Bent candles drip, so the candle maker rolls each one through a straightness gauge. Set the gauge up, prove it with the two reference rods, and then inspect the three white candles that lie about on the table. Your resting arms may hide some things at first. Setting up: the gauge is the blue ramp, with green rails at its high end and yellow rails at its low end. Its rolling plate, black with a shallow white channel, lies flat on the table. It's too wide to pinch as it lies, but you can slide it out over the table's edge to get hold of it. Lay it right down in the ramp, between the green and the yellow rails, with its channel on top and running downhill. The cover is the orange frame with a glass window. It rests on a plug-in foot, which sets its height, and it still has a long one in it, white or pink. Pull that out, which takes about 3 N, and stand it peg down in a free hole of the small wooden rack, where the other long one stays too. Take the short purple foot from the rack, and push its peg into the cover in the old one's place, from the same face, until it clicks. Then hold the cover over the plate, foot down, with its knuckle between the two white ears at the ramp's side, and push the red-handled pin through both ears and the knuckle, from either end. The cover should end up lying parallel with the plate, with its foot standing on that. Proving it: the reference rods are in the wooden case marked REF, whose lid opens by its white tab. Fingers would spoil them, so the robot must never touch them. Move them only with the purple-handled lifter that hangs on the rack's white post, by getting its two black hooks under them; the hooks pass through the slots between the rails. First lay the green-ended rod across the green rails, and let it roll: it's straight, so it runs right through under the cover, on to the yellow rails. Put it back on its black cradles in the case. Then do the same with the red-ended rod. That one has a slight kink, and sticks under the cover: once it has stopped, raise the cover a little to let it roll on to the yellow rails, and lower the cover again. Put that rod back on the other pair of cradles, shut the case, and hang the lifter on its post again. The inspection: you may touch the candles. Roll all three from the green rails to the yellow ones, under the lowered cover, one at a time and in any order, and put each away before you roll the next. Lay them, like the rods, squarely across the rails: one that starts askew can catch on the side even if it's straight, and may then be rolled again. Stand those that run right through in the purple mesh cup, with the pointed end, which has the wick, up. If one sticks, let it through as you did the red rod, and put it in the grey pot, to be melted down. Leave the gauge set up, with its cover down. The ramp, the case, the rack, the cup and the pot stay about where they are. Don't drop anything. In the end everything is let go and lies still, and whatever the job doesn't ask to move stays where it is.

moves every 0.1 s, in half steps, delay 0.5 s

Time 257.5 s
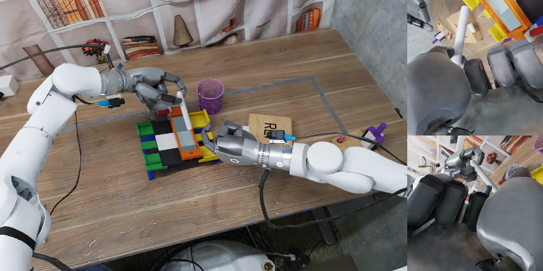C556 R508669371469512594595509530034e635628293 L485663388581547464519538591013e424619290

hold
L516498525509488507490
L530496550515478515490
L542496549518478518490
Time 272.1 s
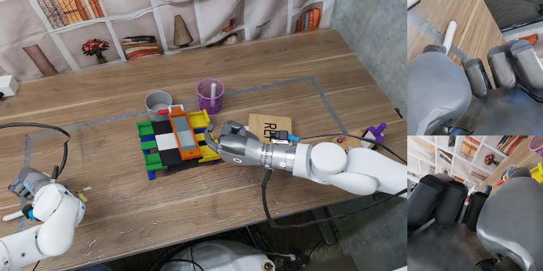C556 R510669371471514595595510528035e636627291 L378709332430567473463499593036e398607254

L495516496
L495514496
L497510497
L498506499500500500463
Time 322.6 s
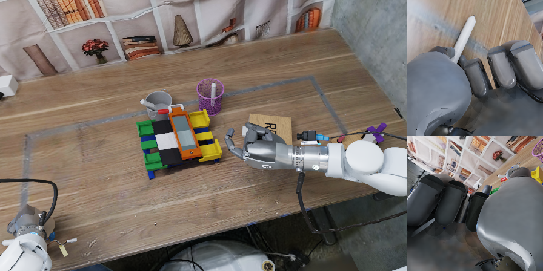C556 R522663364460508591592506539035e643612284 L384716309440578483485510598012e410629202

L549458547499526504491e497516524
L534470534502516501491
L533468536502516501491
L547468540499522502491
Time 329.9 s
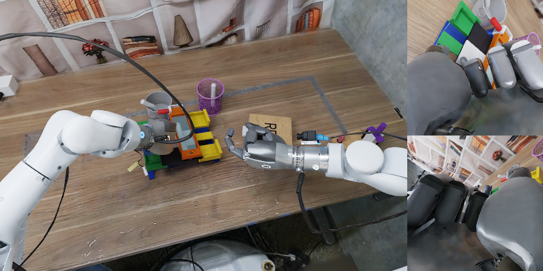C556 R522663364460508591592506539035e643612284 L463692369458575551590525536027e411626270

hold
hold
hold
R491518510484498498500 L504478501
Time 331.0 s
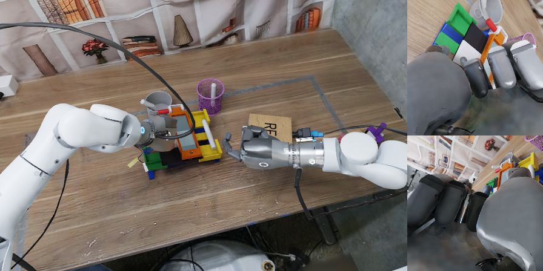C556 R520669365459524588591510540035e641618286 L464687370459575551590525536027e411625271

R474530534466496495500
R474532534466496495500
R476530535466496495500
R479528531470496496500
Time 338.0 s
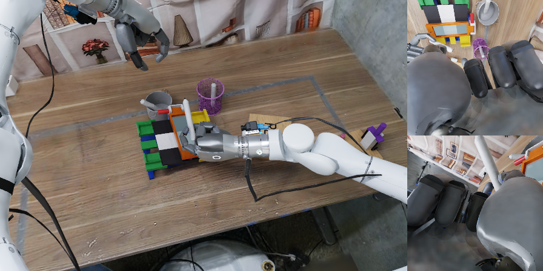C556 R491676374447514584585514551013e621642300 L469629387502597476550520584035e430584299

L538490498480476482500e491488493
L518514501480474484500
L514526502480476482500
L502550501476476481505
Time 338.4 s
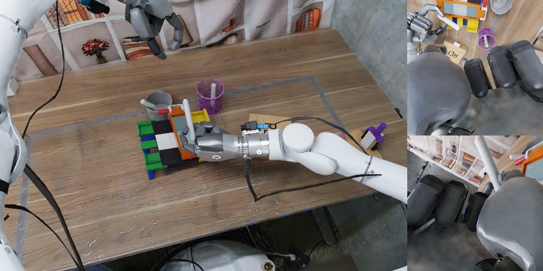C556 R490676374447514584585514551013e621642300 L480620387517593468539524589035e429582299

L496564501477476479505
L485576502478478481500
L481580501480480484500
L483566501483484487500
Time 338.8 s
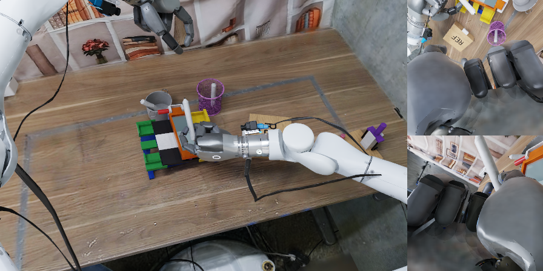C556 R490676374447514584585514551013e621642300 L487618387534586461527531591035e427581298

L479566502483486487500
L478570504483484485500
L480570505485484485500
L481570503483484485500
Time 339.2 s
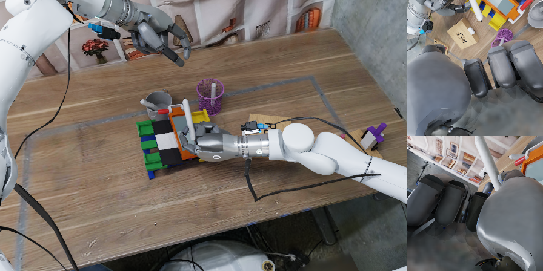C556 R490676374447514584585514551013e621642300 L486630388554572456516543589039e424590296

L481564503485484487500
L485560502487486488500
L489544501488490490500
L501536498493494494500
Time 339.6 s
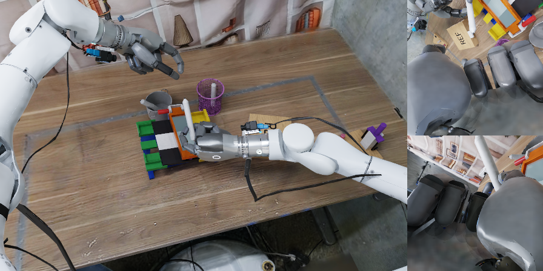C556 R490676374447514584585514551013e621642300 L482642389565561455511551585039e423597295

L515526492497498495500
L515522490497498497500
L508518492
L508516492499498498500
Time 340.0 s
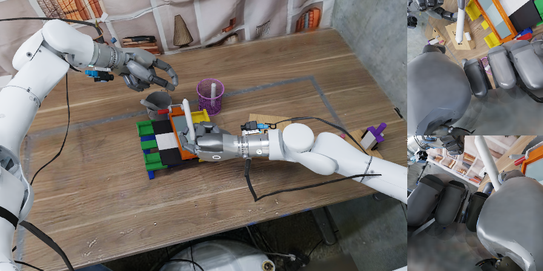C556 R490676374447514584585514551013e621642300 L478654390575551457507558581039e424604294

L510516493
L508518492496498499500
L508516494
L505512495
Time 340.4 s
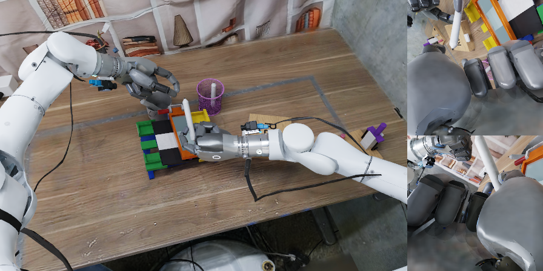C556 R490676374447514584585514551013e621642300 L479658389577548457507560580039e424607294

L503508497
L502504499
hold
hold
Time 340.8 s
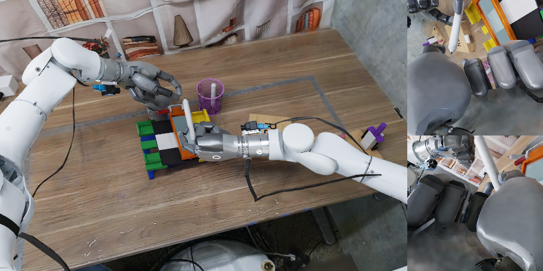C556 R490676374447514584585514551013e621642300 L481660388578547458506561579039e422608292

hold
hold
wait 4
L510506494
L518512488
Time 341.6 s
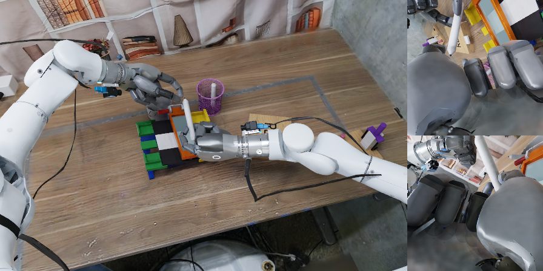C556 R490676374447514584585514551013e621642300 L482662387578547458506561579039e422609292

L516514486
L507508491
L506506493
L508506494501500498500
L510508493
L508508492
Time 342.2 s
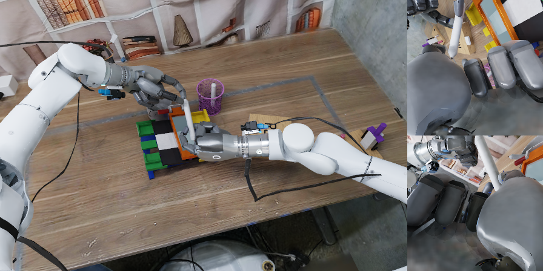C556 R490676374447514584585514551013e621642300 L484663386578546458506561579039e422610291

L510506493
L505504495
L501502496500500500460
L498500499500498500460
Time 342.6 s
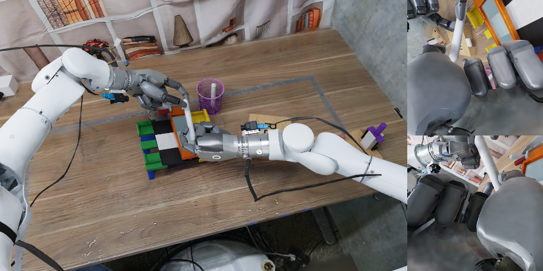C556 R490676374447514584585514551013e621642300 L486665385578546458506561579039e421611290

L498500499500498500489
L498500501500500500489
L498500501500500500489
hold
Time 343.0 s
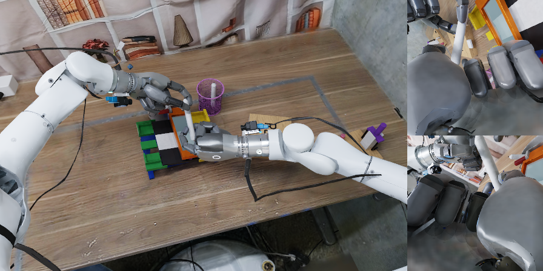C556 R490676374447514584585514551013e621642300 L488665384578546458507561579026e420611289

hold
hold
hold
hold
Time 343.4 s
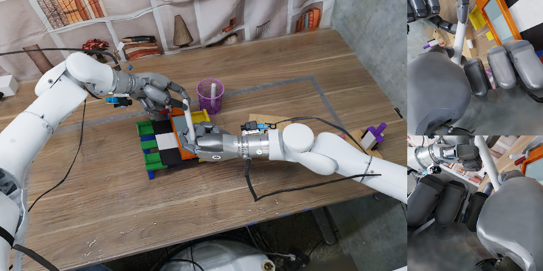C556 R490676374447514584585514551012e621642300 L488666383578546458506561579013e420611289

hold
R500500500500500500526
R500500500500500500526
R500500500500500500517
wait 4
R517496476
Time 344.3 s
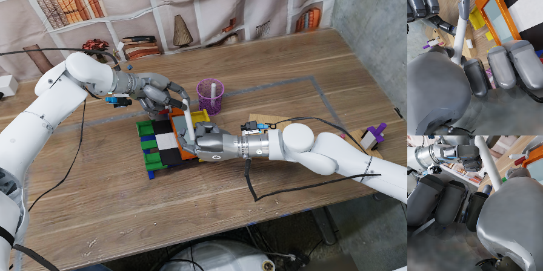C556 R490676374447514584585514551033e621642300 L488666383578546458506561579013e420611289

R535492450498502501500
R535494443
R544490461491506502500
R555484482484514504500
R553482490487514503500
R530492490493506502500
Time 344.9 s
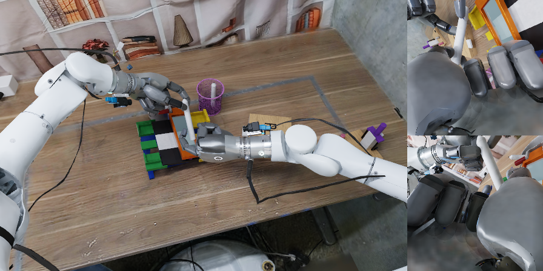C556 R493675372448513584585514551034e623640298 L488666384578546458506561579013e420611289

R525494492493506502500
R528494497489508501500
R526490497491508502500
R521492498495506503500e512494480
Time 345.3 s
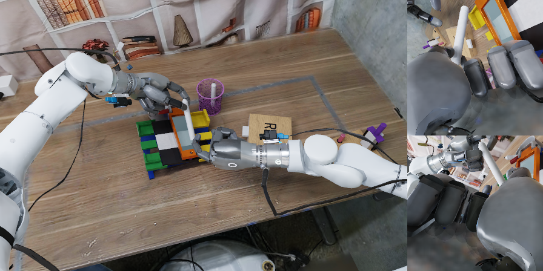C556 R502672366453519587588520543034e632633293 L488666384578546458506561579013e420611289

R516496496496504501500e508502477
R516498496494504500500
R514496496496504501500
R515496498496504501500
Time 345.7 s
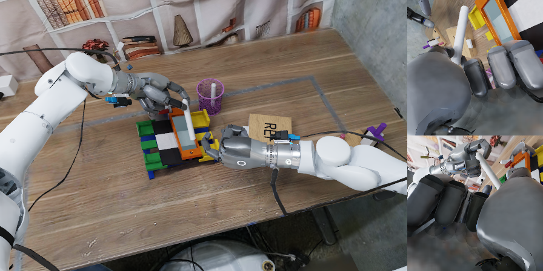C556 R508670366458523588590524537034e636627291 L488666384578546458506561579013e420611289

R513496497496504501500e505502483
R509498498e502514480
R504502495
R501502496
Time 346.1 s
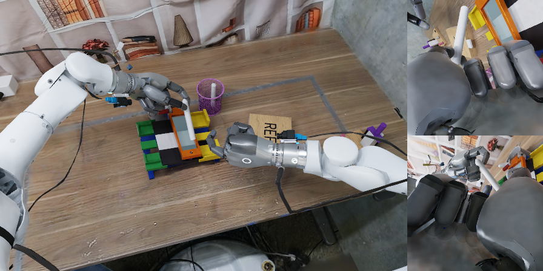C556 R511669366461526588591526533034e638626288 L488666384578546458506561579013e420611289

R499502496
R499502496
R499502496
hold
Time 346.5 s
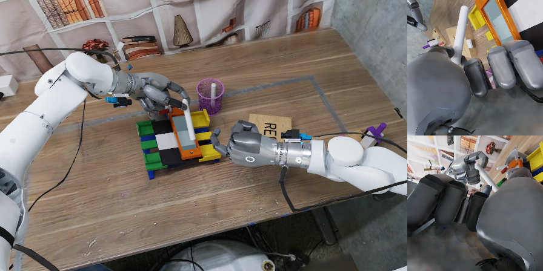C556 R514668366463527589592527530034e639625286 L488666384578546458506561579013e420611289

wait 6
R527498506489510503500 L507500521507488506490
R554496513479520507500 L513498541513476512490
R567496515477524506500e522452475 L521492543517474515490
R568500511477524506500e520460466 L523490544518476518490
R570502509477524506500 L522486546516476517490
R570502511476524506500 L524484546517474515490
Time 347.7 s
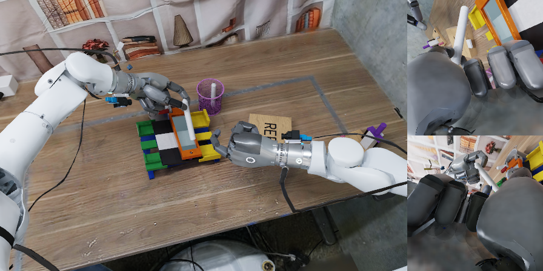C556 R515668366464529589592528528034e640624285 L488666385579547460504561579013e419611289

R544504506485514502500e509522453 L530480550517476515490
R518502503496506501500e502540463 L534480549517476515490
R501496502 L533476553517474515490e544518529
R499494504 L535472552517476513490e553520534
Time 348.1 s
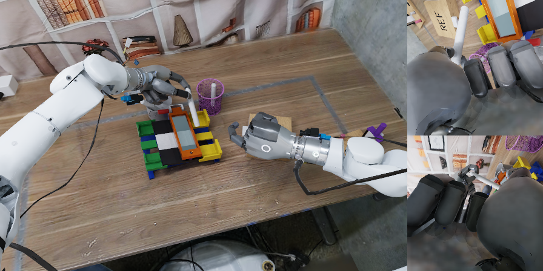C556 R527666369477542588593537507034e644616280 L489666395579559483480551584013e418610287

Re495534482 L536478548515476513490
Re494542477 L533484545515476515490
R498494501 L530490542516476517490
R498492501 L528498535516476517490
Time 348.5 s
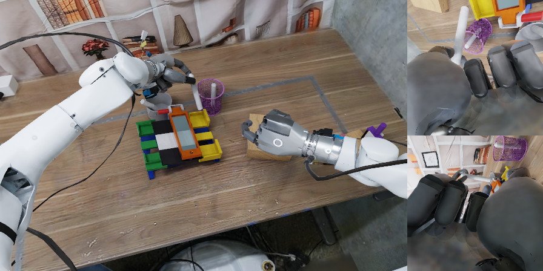C556 R534667370483549585592538496034e645618273 L492663407572569507457537582013e422611291

L526508526516476517490
Re495522488 L525512522514476516490
Re493526488 L526518518514476516490
R499494504 L524518517514476518490
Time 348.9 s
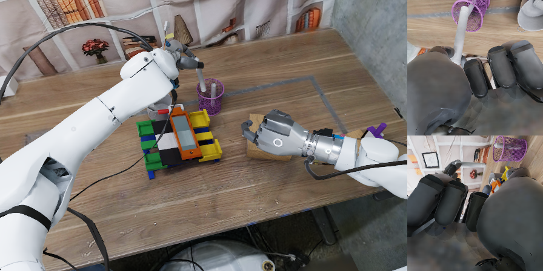C556 R534667370483549585592538496034e644623271 L495658418560575529438521576013e434614298

R499496504 L521530506507486510490
L517534499
L502530499499498502490
L502520501
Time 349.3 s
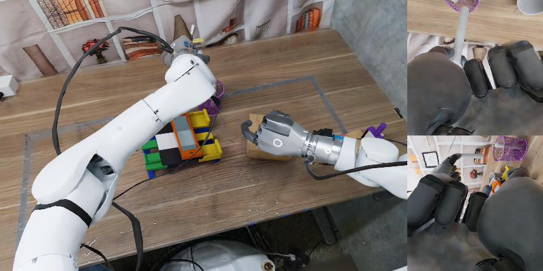C556 R534667369483549585592538496034e644625269 L497658424542577548423502564013e449619302

Re496512493 L508516500502500501490
Re496514493 L506516500
L506518500501498502490
L506516500e510496503
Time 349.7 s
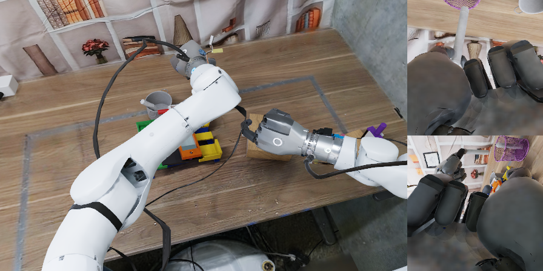C556 R534667370483549585592539496034e643626269 L500662426532577556418494556013e460623302

L509510498e503494503
hold
L499492504
L499496502
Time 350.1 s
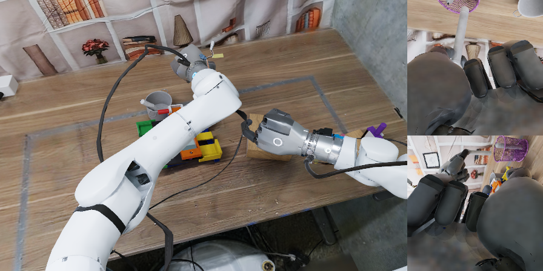C556 R534667370483549585592539496034e643628268 L500665426531576556417493556013e462625301

L501496502
L501496502
L501496502
L502496501
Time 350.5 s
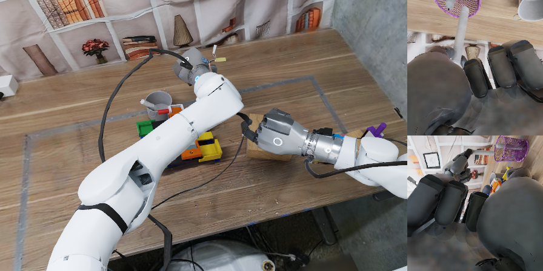C556 R534667370483549585592539496034e643628268 L500668426530577557417492555013e463625301

L502496501
L504496501
L502496501
L502496501
L504496501
L504516499
L502538499502502501490
L504560495
L502566494
L501566496
L507566496
L505562495
L504558495
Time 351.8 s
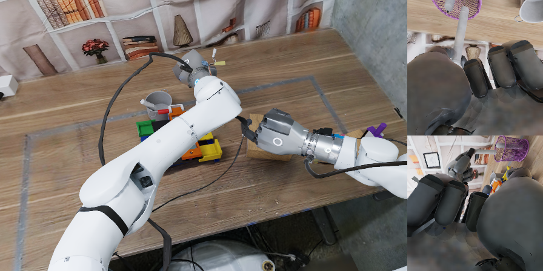C556 R534667370483549585592539496034e643628268 L500672427531576557417492555013e463626301

L503534497
L503524497
L506518500
L507516498502502501515
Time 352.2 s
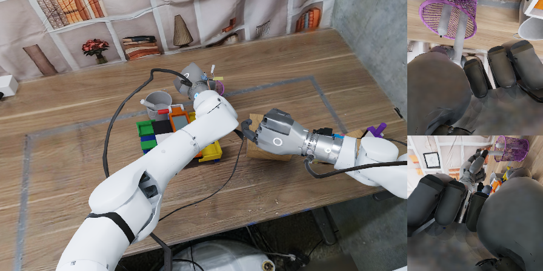C556 R534667370483549585592539496034e643628268 L500683427531576557417492555013e466630299

L507508498502502501515
L504502499500500500511
hold
L504498499
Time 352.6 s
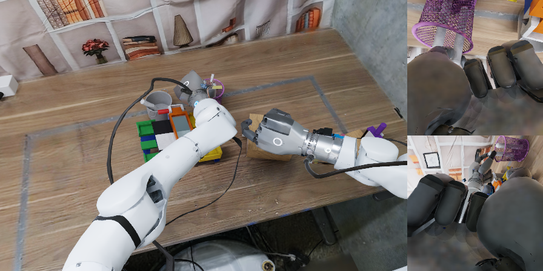C556 R534667370483549585592539496034e643628268 L500691426530576557417492555013e469632298

L504498499
L504498499
L504498499
L504498499
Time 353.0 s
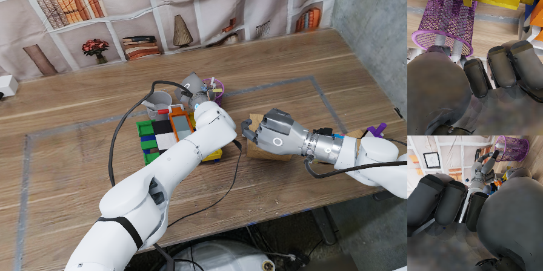C556 R534667370483549585592539496034e643628268 L500693426531576557417492555024e470632297

L504468501
L502438501
L503446505
L503474505
hold
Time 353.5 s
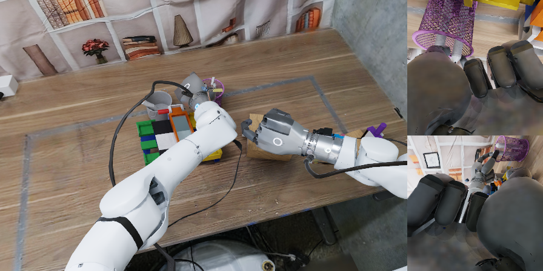C556 R534667370483549585592539496034e643628268 L500693426531576557417492555024e470632297

hold
hold
L495456496
L488414490
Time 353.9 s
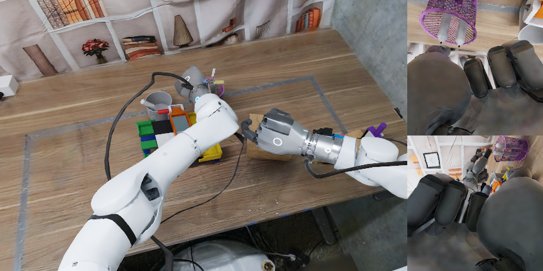C556 R534667370483549585592539496034e643628268 L501685426531576557417492555024e466631298

L466416488
L447448483505500497500
L438480478
L439490474501498496505
L437492472501498496505
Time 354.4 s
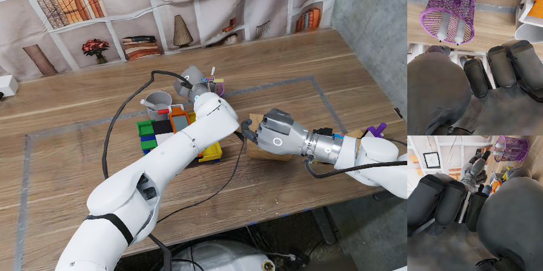C556 R534667370483549585592539496034e643628268 L499681424530577556417492555024e463631298

L433496471
L436496469
L436494468501500498500
L436494468
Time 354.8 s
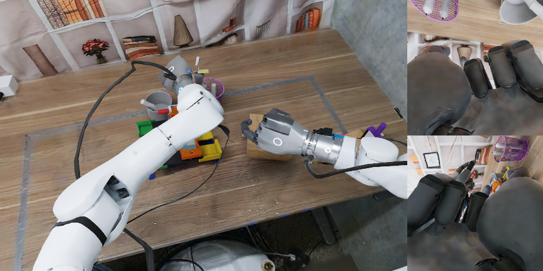C556 R534667370483549585592539496034e643628268 L490671421531575558417492555025e450630296

L437494464501498498506
L438494462501500498506
L440494462
L441492460
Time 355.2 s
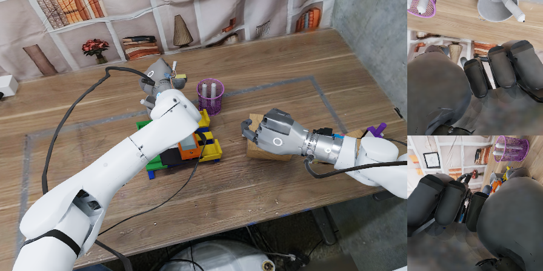C556 R534667370483549585592539496034e643628268 L477669415531574559416493554028e438632291

L444490457
L444490457
L444490455499500504500
L447490454
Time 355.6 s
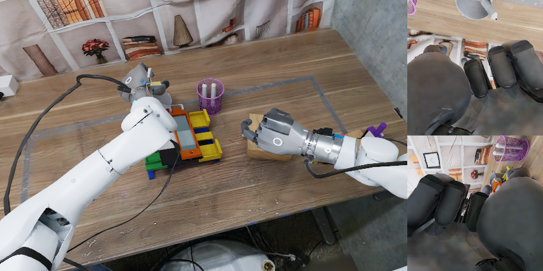C556 R534667370483549585592539496034e643628268 L464667408532574560416493554033e426632283

L452492455498502501500
L471496471e467472470
L475496478499502502505e474472476
L477490479501502504505
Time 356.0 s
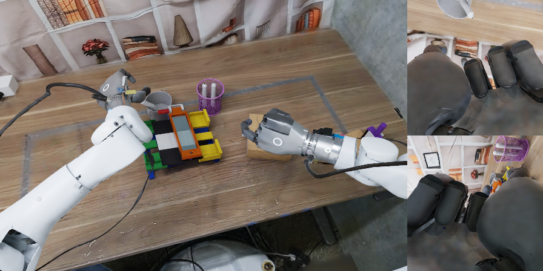C556 R534667370483549585592539496034e643628268 L453664400532574559416493554034e416630274

L475490478
L484494483
L485498485
L489500487
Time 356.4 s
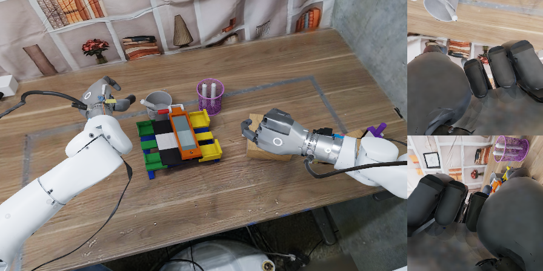C556 R534667370483549585592539496034e643628268 L445663392532575558416493555035e409626266

L491500489e487480488
L493500490e488478490
L488494492499502502500
L490492493
